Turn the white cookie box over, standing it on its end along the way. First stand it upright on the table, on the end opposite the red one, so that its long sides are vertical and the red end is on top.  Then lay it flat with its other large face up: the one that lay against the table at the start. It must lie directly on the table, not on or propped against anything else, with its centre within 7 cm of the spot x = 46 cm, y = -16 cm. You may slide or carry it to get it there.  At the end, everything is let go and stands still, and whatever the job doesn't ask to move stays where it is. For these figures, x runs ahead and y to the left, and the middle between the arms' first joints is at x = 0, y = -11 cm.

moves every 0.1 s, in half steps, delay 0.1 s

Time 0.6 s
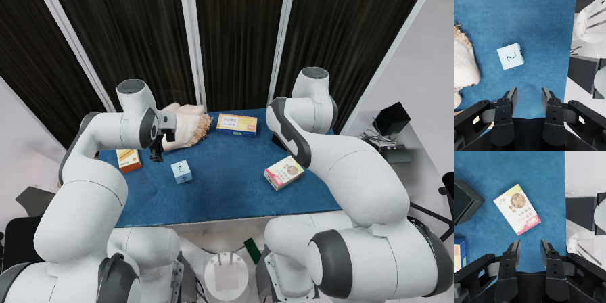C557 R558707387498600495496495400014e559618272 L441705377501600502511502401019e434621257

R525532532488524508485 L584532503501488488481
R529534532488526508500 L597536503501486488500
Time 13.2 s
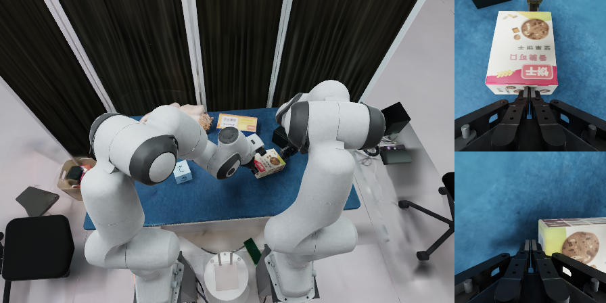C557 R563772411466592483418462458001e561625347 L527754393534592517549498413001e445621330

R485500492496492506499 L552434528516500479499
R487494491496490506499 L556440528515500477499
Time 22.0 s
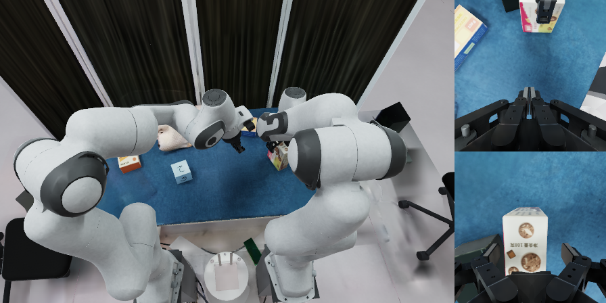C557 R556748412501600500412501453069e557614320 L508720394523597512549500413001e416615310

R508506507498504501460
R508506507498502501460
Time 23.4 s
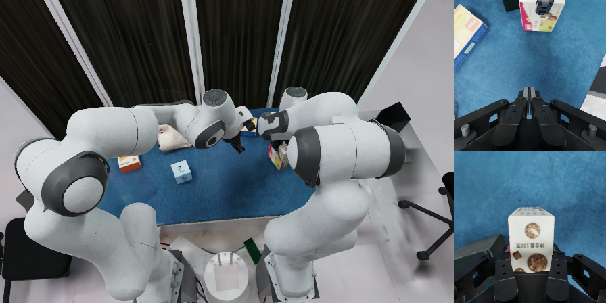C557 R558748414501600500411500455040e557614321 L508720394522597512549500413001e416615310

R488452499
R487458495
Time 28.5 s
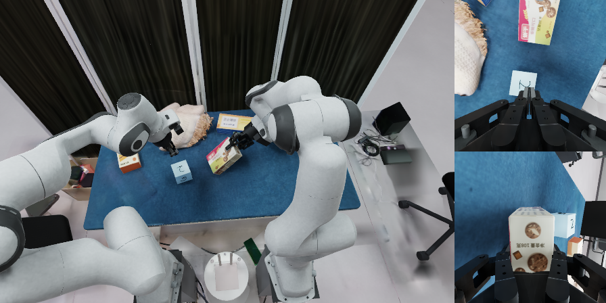C557 R501755414429563469441422478040e551628351 L447721390521597512550500413001e379633280

R491504500503498505540 L499494489
R491504500503498505540 L499496494
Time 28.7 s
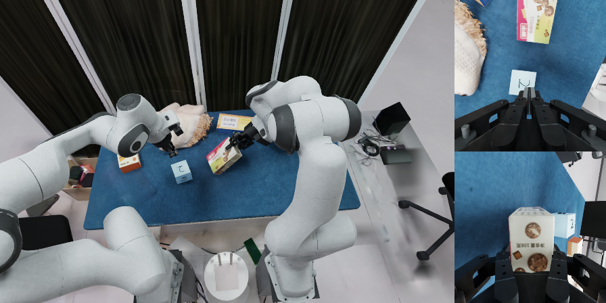C557 R501755414429563469441422478047e551628351 L447720389522597512549500413001e377634279

R491502500503498505537 L498498496
R492500502503498505526
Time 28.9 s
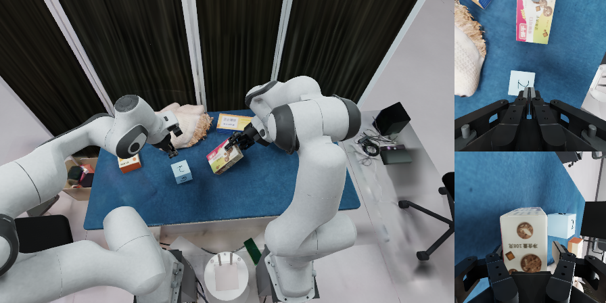C557 R501756414429563469441422478070e551629351 L447720389523597513548500413001e376636278

R493498504503500505515
R495496503 L499504503
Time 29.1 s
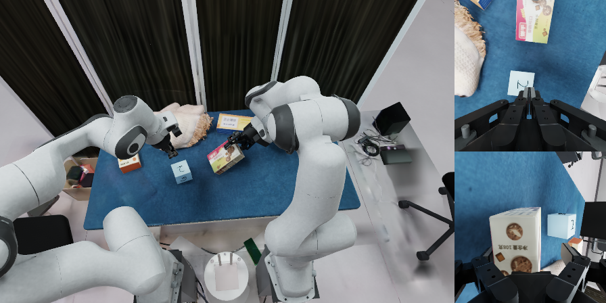C557 R500756414428562469442422477084e551629352 L447720388523596513548500413001e376636278

R498496501 L499504503
L499504503
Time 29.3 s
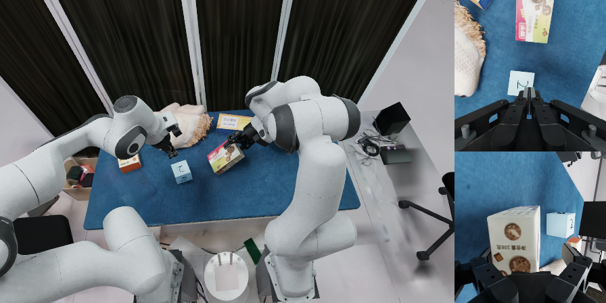C557 R500755414428562469442421477085e551629352 L447720388523596513548500413001e376636278

L499504503
L499502503
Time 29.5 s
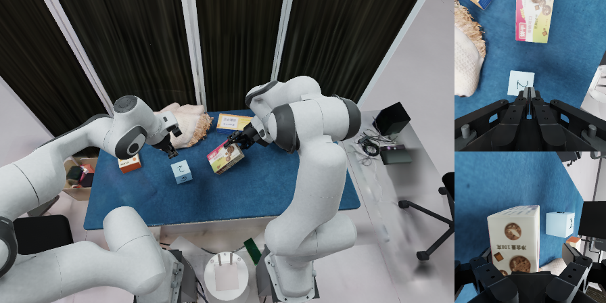C557 R500755415427562470443421477085e551629352 L447720388523596513548500413001e376636278

L499502503
L499502503
L499502503
R496506497 L500502504
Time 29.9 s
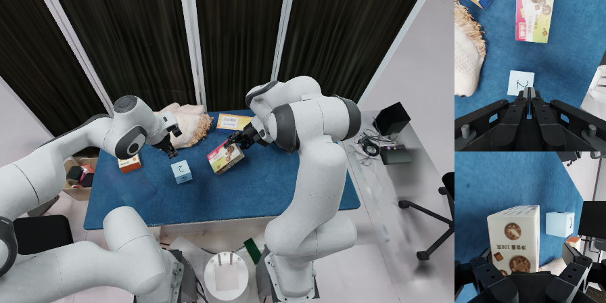C557 R500755415427562470443421477085e551629352 L447720388523596513549500413001e376636278

R494514496 L500502504
R501528497 L500502504
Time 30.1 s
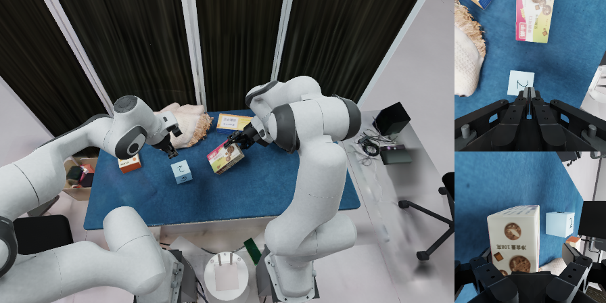C557 R500755415427561470443421477085e551629352 L447720388523597513549500413001e376636278

R507540501 L500502504
R513548505 L500500504
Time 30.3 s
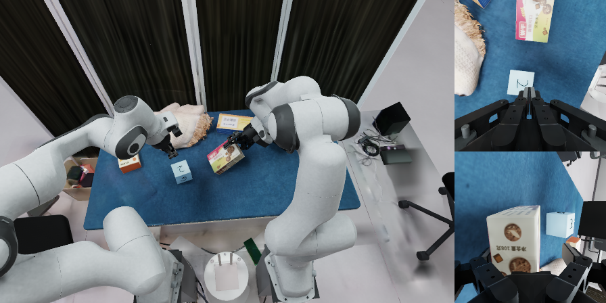C557 R500757414427561470443421477085e551630353 L447721388522597512549500413001e376636278

R515552508 L500498504
R514546511 L501496506
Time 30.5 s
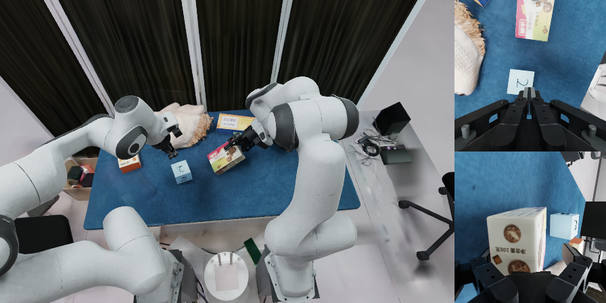C557 R501761414427561470443421477085e552631355 L446721388522597512549500413001e376635278

R511540513 L501496506
R511528513 L503496505
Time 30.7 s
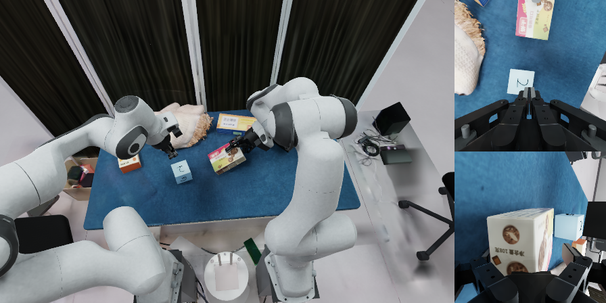C557 R502763414427561469443421477085e552633357 L446721388522597512549500413001e376635278

R512520514 L502498504
R519512515
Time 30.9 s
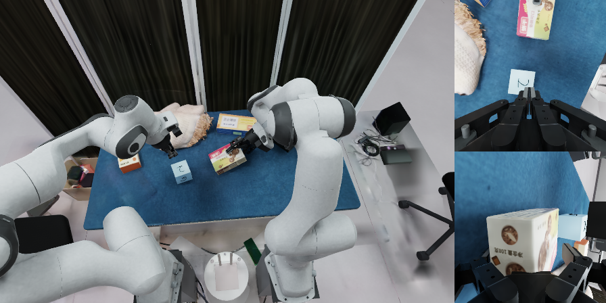C557 R503766414427561469443421477085e552634358 L446720389522597512549500413001e376635278

R527506518
R537502520
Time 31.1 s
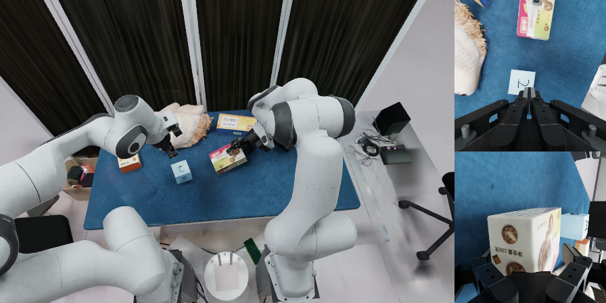C557 R503766415427561470443421478085e552635359 L446720389522597512549500413001e376635278

R545500523
R554494523 Le492508502
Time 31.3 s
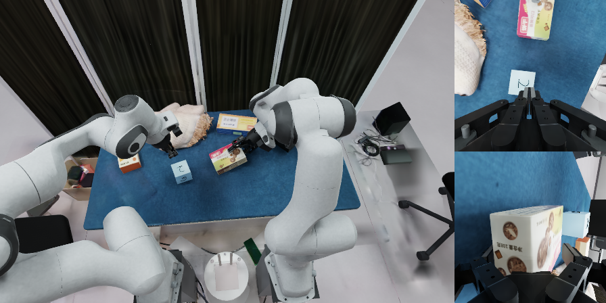C557 R505766417426561471443421478085e553635359 L446720389522597513549500413001e376635278

R561490519 Le490508503
R560464517499494498500
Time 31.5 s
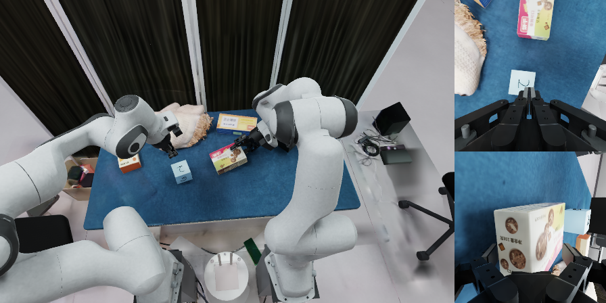C557 R509766419426561472443421478085e555635360 L446720389522597513549501413001e376635279

R559442516499492498500
R553428512498492496500
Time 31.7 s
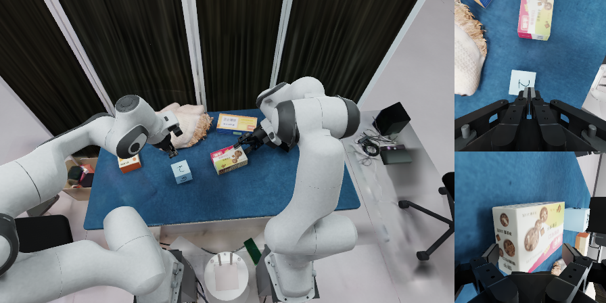C557 R513764421425560472444420477085e556635359 L447721389522597513549501413001e376635279

R543414506497494495500
R532412498496496493500 L501498497
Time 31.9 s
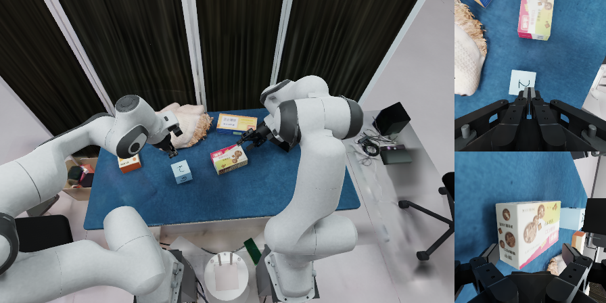C557 R516759423425560472445420476085e557634358 L446721389522597513549500413001e376635279

R525418492495496494500 L501496497
R523430489494496492500 L503496496
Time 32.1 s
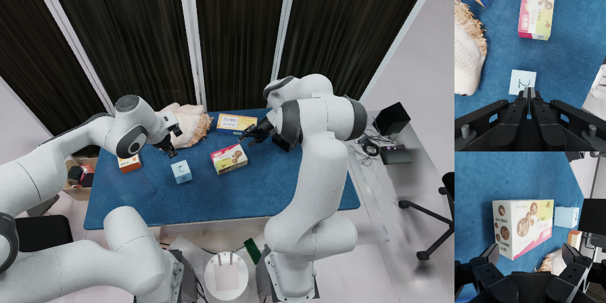C557 R517753424425560472446420475085e558632356 L446721389522597513549500413001e376635279

R522444487494498492500 L503496496
R522456485494498492500 L500496496
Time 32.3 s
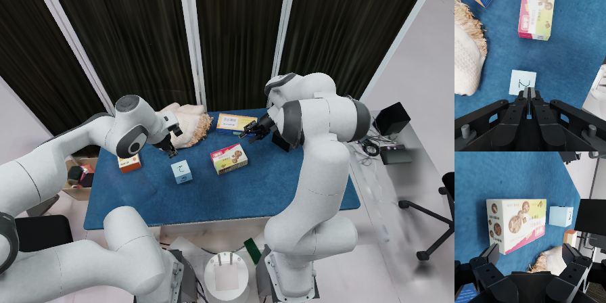C557 R517748425425560472446420475085e558630354 L447721389522597513549500413001e376635279

R519464484494498492500 L500496496
R518470482492498493500 L500496496
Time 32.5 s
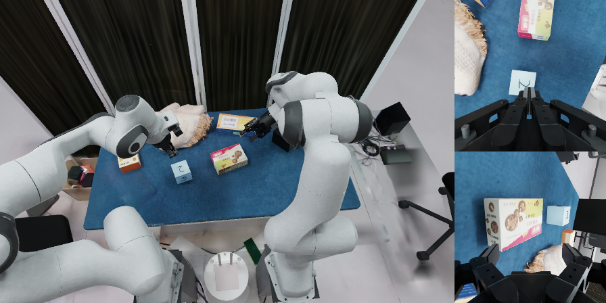C557 R517746425425560472446420474085e558629352 L446721389521597513549500413001e376636279

R518470482491498491500 L501496497
R518470482493498490500 L501498497
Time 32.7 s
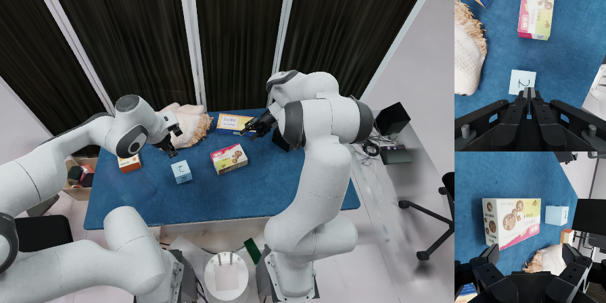C557 R518745425425559472446420475085e558628352 L446721389522597512549500413001e376636279

R519470484493498490500
R519472484494498492500
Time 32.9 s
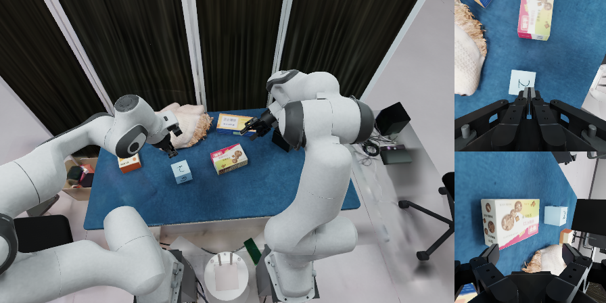C557 R518743425425560472446420475085e558628351 L446720389522597513549500413001e375636279

R519476484494498492500 Le491508500
R519482484494498492500 Le492508502
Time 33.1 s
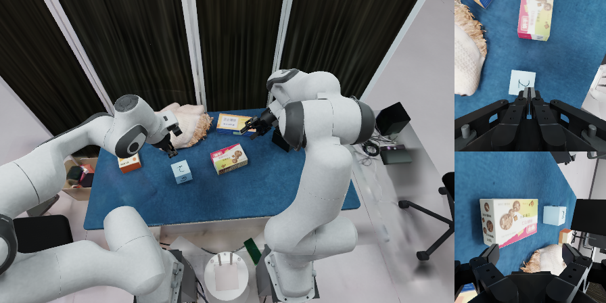C557 R518742425425560472446420474085e558628350 L446720389522597513549500413001e375637279

R516488483494498492500
R516490483492498493500
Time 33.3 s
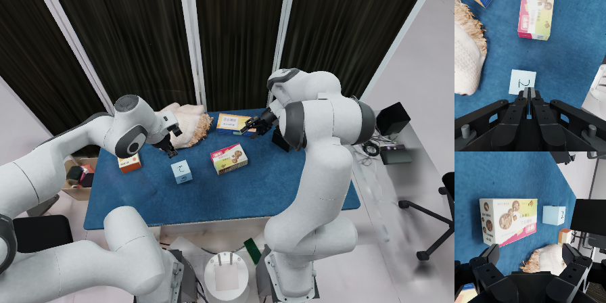C557 R518742425425560472446420474085e558627350 L446720389522597513549500413001e375637279

R516490483492498493500
R514490487495500494500
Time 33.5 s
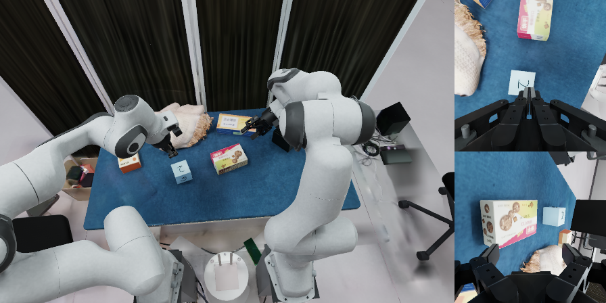C557 R519742424426560470445420476085e558627350 L447720389522597512549500413001e374637279

R507490492497500495500
R502494495
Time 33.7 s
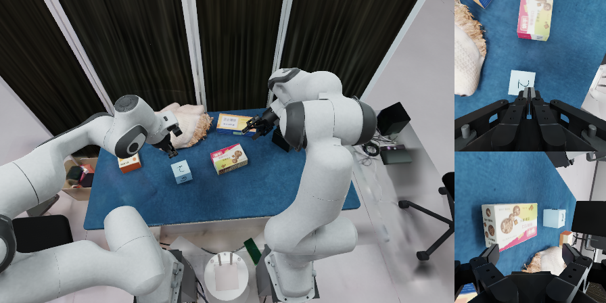C557 R520741423427561470444421476085e558627349 L447720389522597513549500413001e374637279

R497500495
R496504495
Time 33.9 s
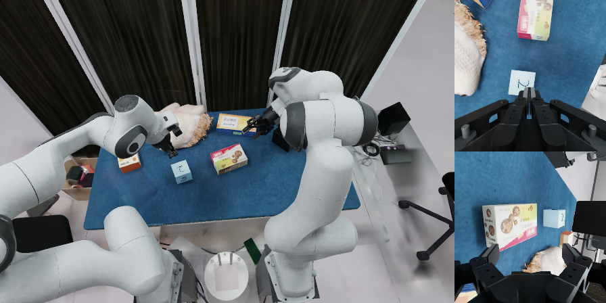C557 R520740423427561470443421477085e558626349 L446720389522597513549500413001e374637279

R496506495
R498506496
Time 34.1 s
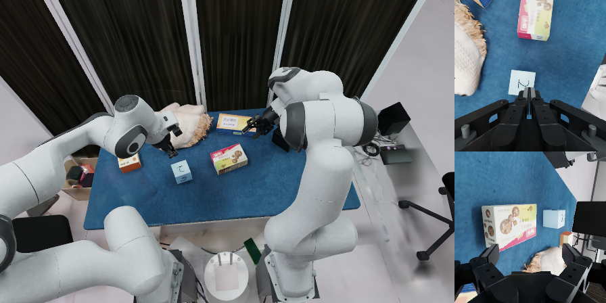C557 R520740423427561469443421477085e558626349 L446720389522597513549500413001e374637279

R500504500
hold
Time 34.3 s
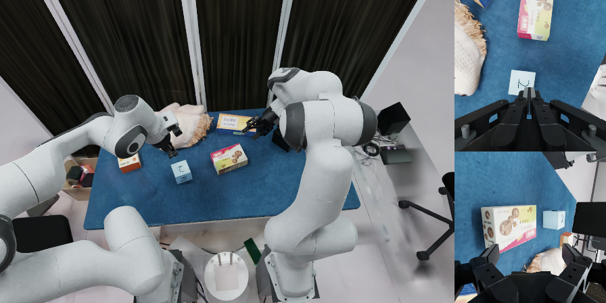C557 R520740422427561469443421477085e558626349 L446720389522597513549500413001e374637279

hold
hold
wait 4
